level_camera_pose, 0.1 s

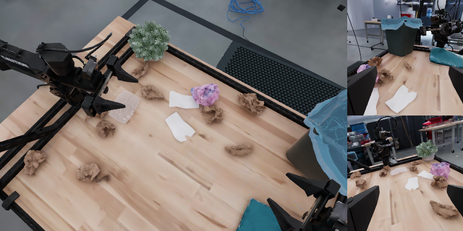R 236 529 54, -70 9 71, 71 19 68, 80. L -133 527 306, 95 3 -31, -31 -5 -95, 80. Camera 710, -1 91 41, 100 1 0
R559632263430509571571519568080 L467632327595503469469495405080

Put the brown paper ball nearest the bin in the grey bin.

R557630265429515569570501572080 L467632326
